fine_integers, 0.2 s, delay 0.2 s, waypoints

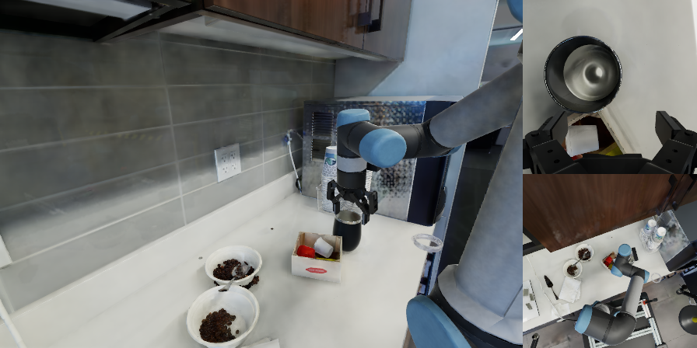R 387 -160 140, 0 -12 -99, -100 6 -1, 80. Camera 106 484 498, 67 -67 -32, -72 -69 -4
38676,-16002,13979,20901,-22314,1414,7983

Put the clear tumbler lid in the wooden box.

31423,-25769,12979,18315,-24962,666,8500
